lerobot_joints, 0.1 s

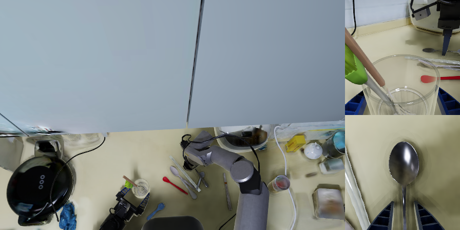R joints -85 -39 99 -66 82 -59 104, 430 -161 15, 0 0 -100, 49 -87 0, 24. L joints 25 19 -12 -103 -53 -31 34, 321 105 80, 78 -61 -11, -62 -79 0, 80. Camera 70 -25 1315, 46 -3 -89, -6 -100 0
{"right_j1.pos": -85.0, "right_j2.pos": -39.4, "right_j3.pos": 98.9, "right_j4.pos": -65.9, "right_j5.pos": 81.6, "right_j6.pos": -59.1, "right_j7.pos": 104.5, "right_grip.pos": 24, "left_j1.pos": 24.5, "left_j2.pos": 19.4, "left_j3.pos": -12.0, "left_j4.pos": -103.3, "left_j5.pos": -53.4, "left_j6.pos": -31.4, "left_j7.pos": 33.5, "left_grip.pos": 78}

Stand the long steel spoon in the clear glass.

{"right_j1.pos": -85.0, "right_j2.pos": -39.4, "right_j3.pos": 98.9, "right_j4.pos": -65.9, "right_j5.pos": 81.6, "right_j6.pos": -59.1, "right_j7.pos": 104.9, "right_grip.pos": 0, "left_j1.pos": 24.5, "left_j2.pos": 19.4, "left_j3.pos": -12.0, "left_j4.pos": -103.3, "left_j5.pos": -53.4, "left_j6.pos": -31.4, "left_j7.pos": 33.5, "left_grip.pos": 71}
